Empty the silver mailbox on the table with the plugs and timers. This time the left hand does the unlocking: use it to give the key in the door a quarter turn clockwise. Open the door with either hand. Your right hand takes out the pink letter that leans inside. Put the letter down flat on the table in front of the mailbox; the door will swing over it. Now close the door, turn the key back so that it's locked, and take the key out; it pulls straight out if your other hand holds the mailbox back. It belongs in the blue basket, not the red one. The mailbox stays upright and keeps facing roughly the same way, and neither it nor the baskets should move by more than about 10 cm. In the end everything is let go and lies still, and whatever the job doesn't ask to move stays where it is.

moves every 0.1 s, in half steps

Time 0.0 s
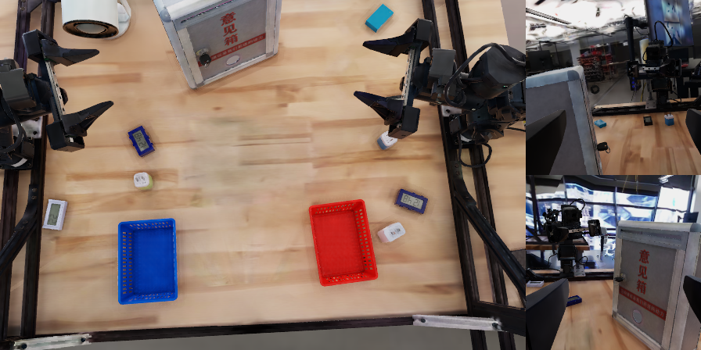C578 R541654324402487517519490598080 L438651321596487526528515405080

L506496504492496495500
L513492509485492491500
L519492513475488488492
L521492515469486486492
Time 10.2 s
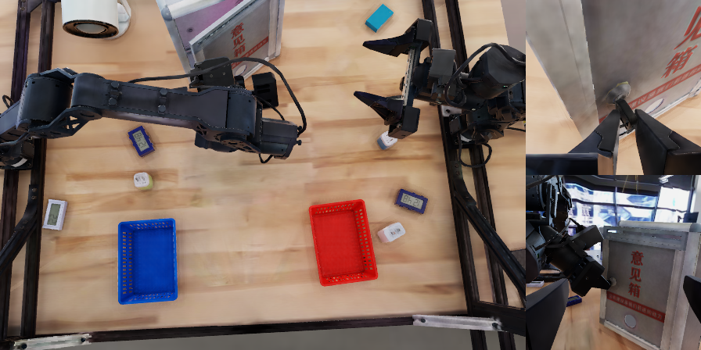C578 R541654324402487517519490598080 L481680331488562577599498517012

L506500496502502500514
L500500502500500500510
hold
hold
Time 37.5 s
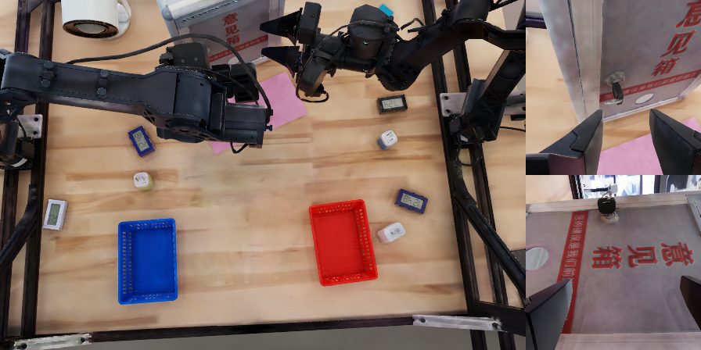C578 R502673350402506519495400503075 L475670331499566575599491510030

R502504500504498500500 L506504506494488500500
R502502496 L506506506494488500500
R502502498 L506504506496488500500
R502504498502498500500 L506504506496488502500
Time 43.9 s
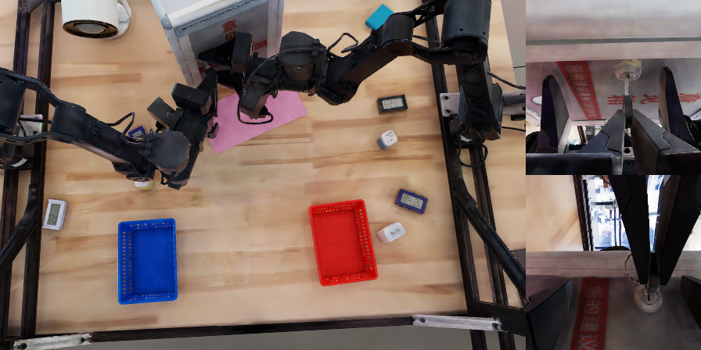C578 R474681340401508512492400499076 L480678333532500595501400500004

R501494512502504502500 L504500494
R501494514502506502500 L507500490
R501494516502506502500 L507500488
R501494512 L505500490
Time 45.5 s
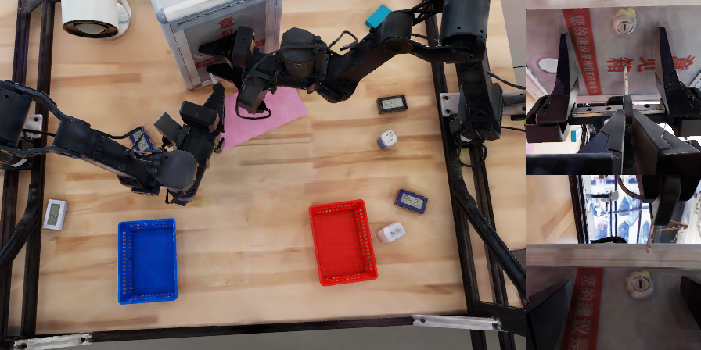C578 R474679343401505516494400497076 L483678326533500594502400500004

L502502494
hold
hold
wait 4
R524494498 L503484488502502502497
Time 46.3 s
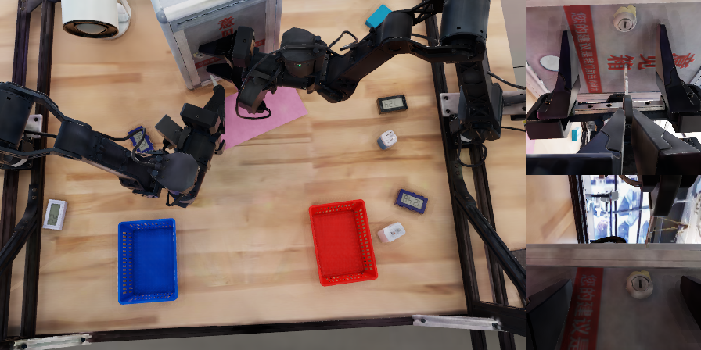C578 R475679343402505517494400497076 L483678325533500594502400499004

R550490495 L508466472502506504497
R567484490496500500500 L502466464505514510497
R569480488492500499500 L494476466507522518497
R551484489494498500500 L491486477507518516497
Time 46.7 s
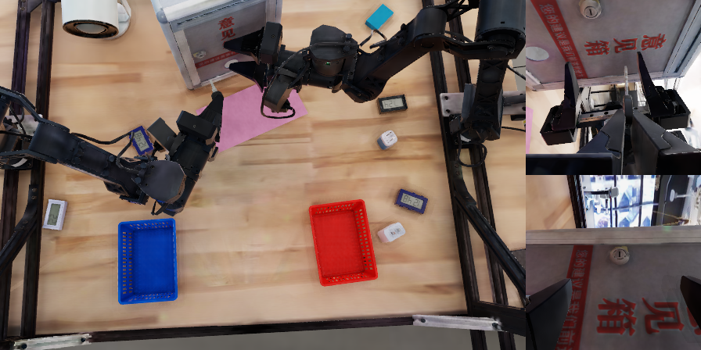C578 R487675342402505518494400500076 L483672318543500590511401495004

R543478485486498501500 L492488475509520517497
R545474479476500500500 L490486469511526521497
R550470477470500502500 L491484461512530525497
R545470481470500502500 L490488463512530525497
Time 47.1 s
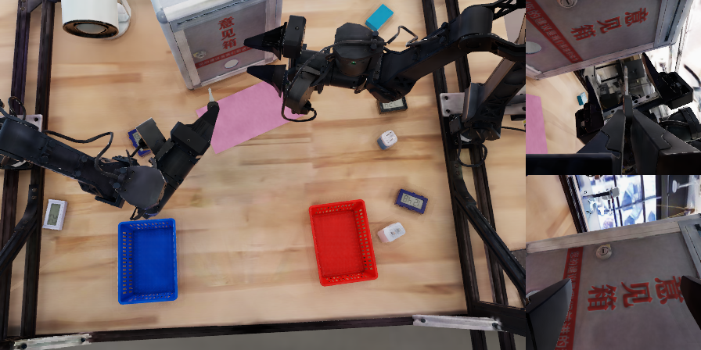C578 R496670339402507518496401516076 L481670312558502582524404485004

R543474483470500502500 L492490463514530525497
R541476483472500502500 L492492463516532525497
R539480483472500502500 L492496463517532523497
R539480487474502504500 L490498463515530523497
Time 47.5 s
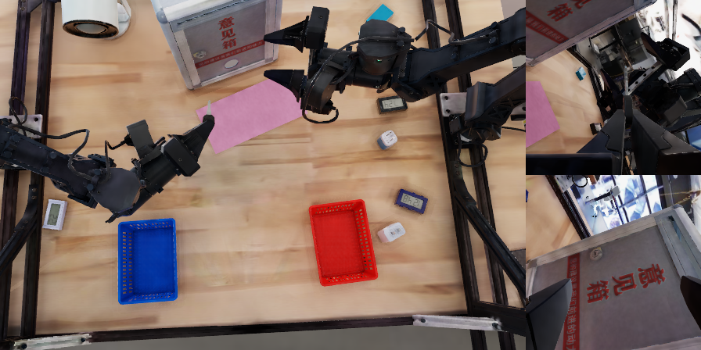C578 R504664336402509517498406535076 L479669305573505568534411470004

R537482486476502504500 L490500463517530523497
R535484486476500504500 L491502461517530523497
R533484488476500502500 L490506463519530523497
R531484488478500503500 L493506461517532521497
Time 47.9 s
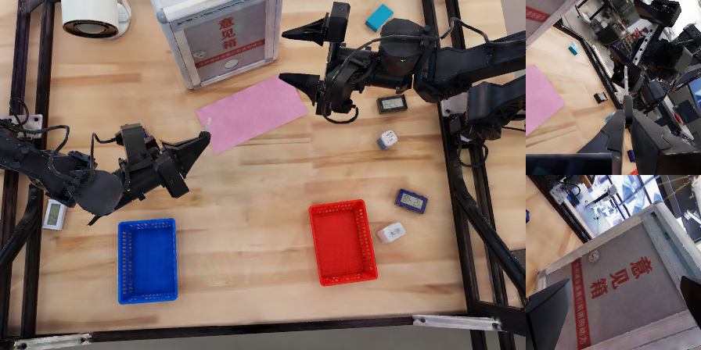C578 R511660334402509518501413550076 L476669298585511552540421453004

R531486488480500503500 L491510461519532521497
R529488488480500505500 L491508461519530521497
R527490490480500505500 L491512461519530521497
R527490490480500505500 L491512461519530519497
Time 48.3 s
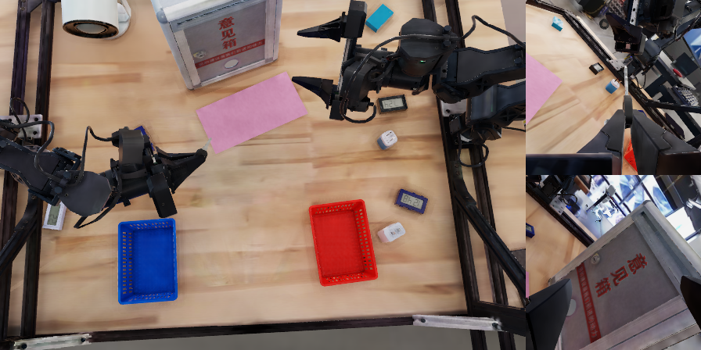C578 R516657332402508518504421561076 L474671290592519535538434435004

R525490490482498503500 L489514461519532519497
R525492490484498503500 L489514459519532519497
R523492489484500503500 L487518459519532521497
R521494489484500503500 L487518461519532519497
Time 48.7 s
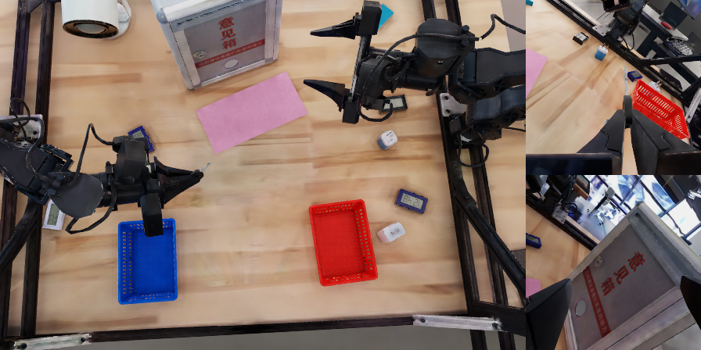C578 R521655330402508517506429570076 L472674283594529517530448420004

R519494491486500503500 L485518461519532517497
R521496491488500503500 L485518461519532517497
R519496491488500503500 L483520461519530519497
R518496493488500503500 L483522461521532519497
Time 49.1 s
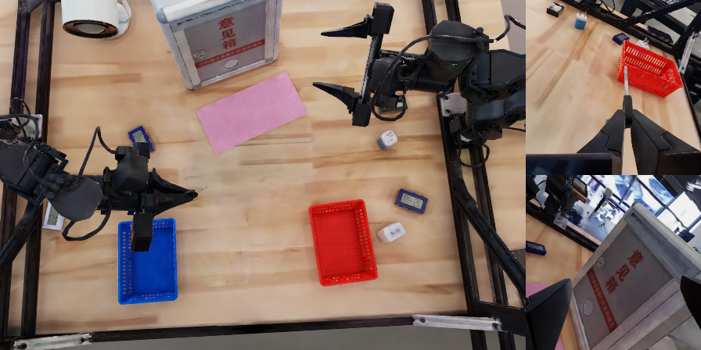C578 R525654329402507517509436576076 L468678276592540501518462409004

R516496493490498503500 L483518461519532517497
R514498493490498501500 L480518463519532517497
R514496493490498501500 L478520463519532517497
R512498493490500501500 L478518465519532517497
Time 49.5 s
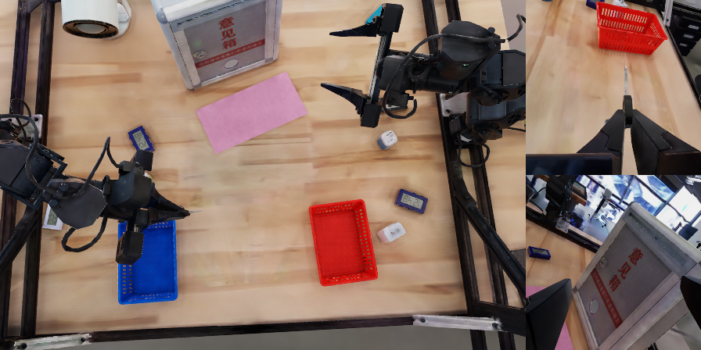C578 R528653328402507517510441580076 L464681269585552487500476403004

R511498493492500503500 L478518467519532517497
R510498495494500504500 L476518466519532517497
R510500495494500502500 L476518468519532517497
R508500495494498502500 L474518468519534517497
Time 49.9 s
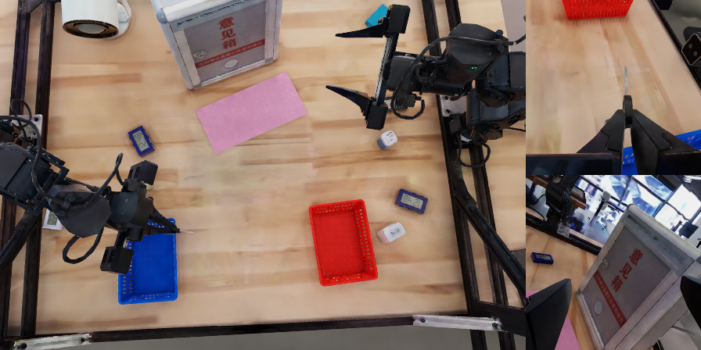C578 R530653327402506517511445583076 L459684263573564477481487403004

R508500495 L474518468517534517497
R508498497496500502500 L474518470519532517497
R506498496496500500500 L474518472519532517497
R504500496496498500500 L474516472517534517497
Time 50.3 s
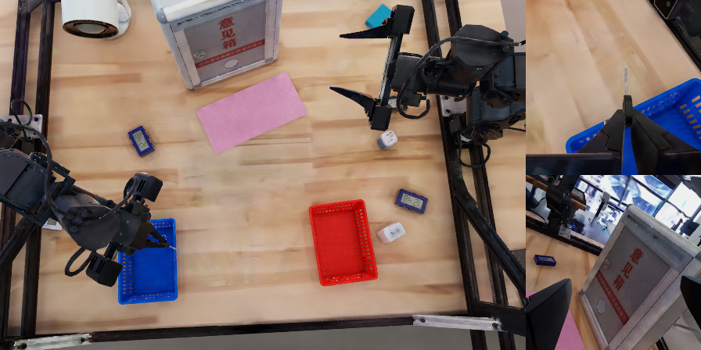C578 R531652327402506517512448584076 L455688258559575470460495408004

R502500496 L474516474517534517497
R502500496498498502500 L474516474517532517497
L483510485511520511497
R502500498 L487510487509518509497
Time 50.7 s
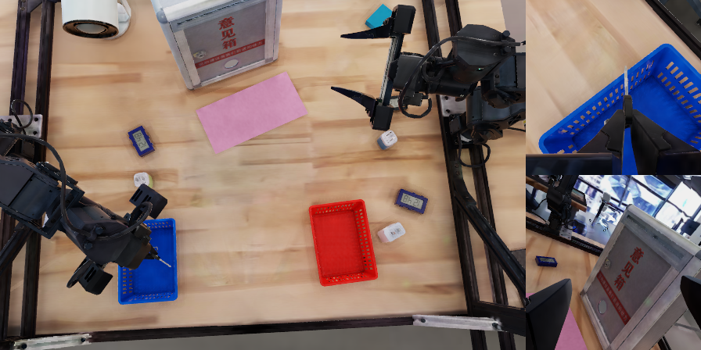C578 R532652326402505517512449585076 L451690254545583468444499417004

L485510487511518509497
L485510487511520511497
L490506493506512506497
R500500498498500500500 L492506493504510504497
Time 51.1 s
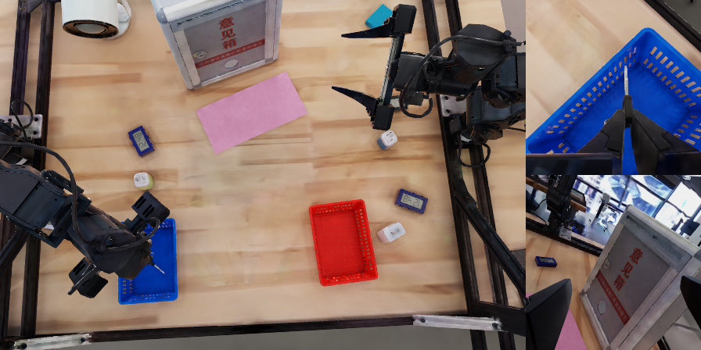C578 R532652326402505517512449585076 L448691252537587468435500424004

L490506493506510504497
L491504491506510506497
L492504493506510506497
L492506493506510504497
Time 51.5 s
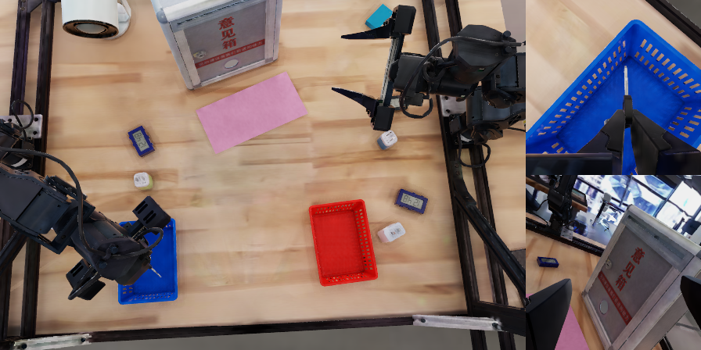C578 R532652326401505516511450586076 L447692251531590469430500428004

L492506493506510504497
L494506496504506504497
L496504500
L500500500
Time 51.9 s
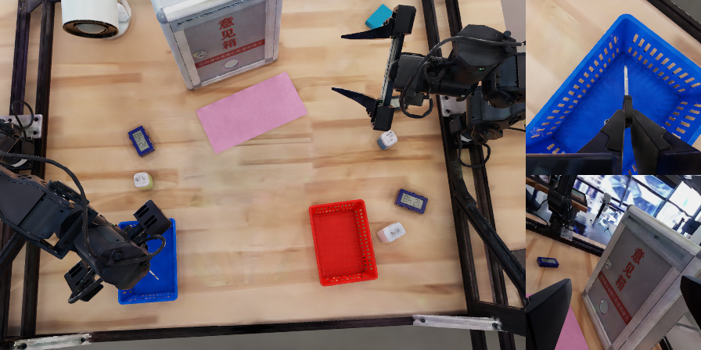C578 R532652326401505516511450586076 L446693250529591470427500431004

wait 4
L502514502
L504526502
L504538504
L506538504500498500497
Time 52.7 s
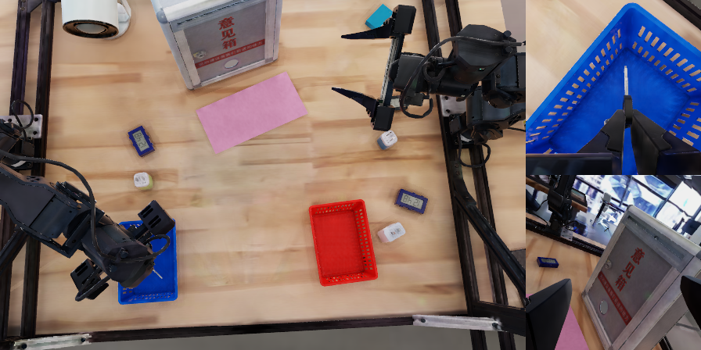C578 R532652326401505516511450586076 L447698251529591470428500431004

L504536506
L502520504
L502516504
L502518502500498500497
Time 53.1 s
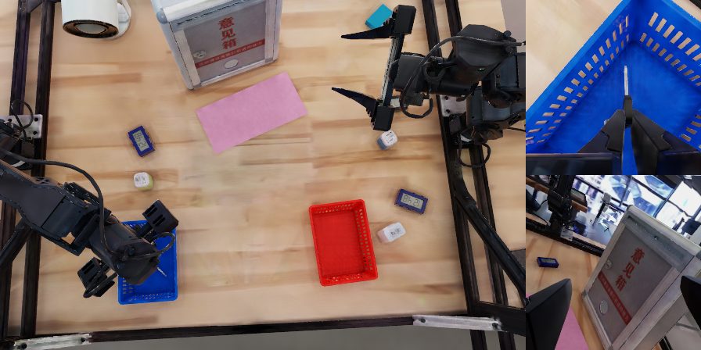C578 R532652326401505516511450586076 L448702251529591470428500431004

L502518502
L502514502
L500512502
L500512502
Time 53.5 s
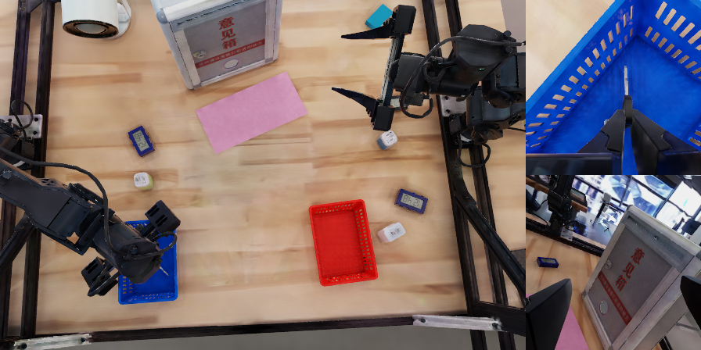C578 R532652326401505516511450586076 L448705251529591470428500430004

L500512502
L502512502
L500510502502498500497
L500506502502498500514
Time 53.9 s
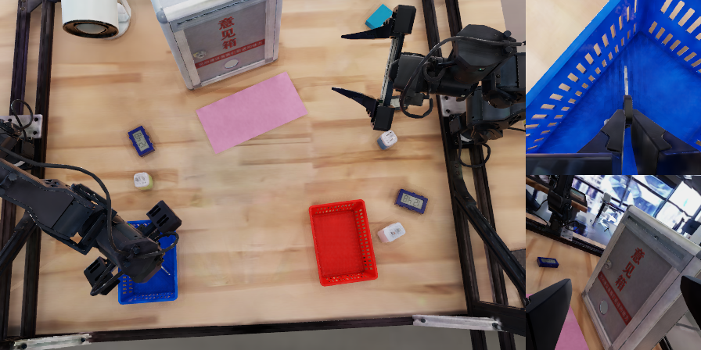C578 R532652326401505516511450586076 L448706252529591471429500430005

L500502500500498500513
L500500500500500500510
hold
hold
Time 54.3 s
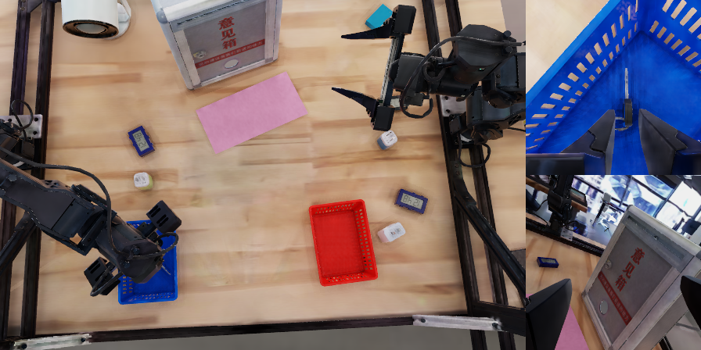C578 R532652326401505516511450586076 L448707252529591471429501430016

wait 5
L498484502
L498468502
L494446504
L489434507
